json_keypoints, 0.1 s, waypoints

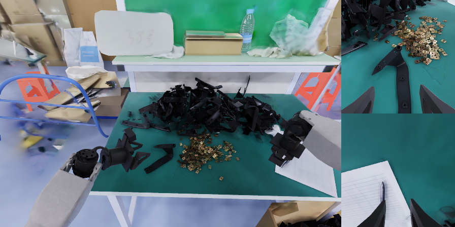R 597 -394 66, 11 -12 -99, 75 66 0, 29. L 583 163 125, 56 -71 -41, -80 -60 -6, 54. Base. Camera 155 61 634, 79 0 -61, 0 -100 0
{"right": {"points": [583.7, -379.8, 184.2, 578.7, -410.8, 65.8, 615.6, -378.1, 65.9]}, "left": {"points": [515.6, 248.6, 174.8, 553.7, 140.7, 123.0, 613.0, 185.2, 127.2]}, "base": [0.0, 0.0, 0.000]}

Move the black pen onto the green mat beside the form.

{"right": {"points": [614.3, -452.0, 185.5, 607.1, -482.7, 67.0, 647.3, -452.6, 67.4]}, "left": {"points": [515.3, 248.8, 174.3, 553.4, 140.7, 122.5, 613.4, 186.0, 126.8]}}
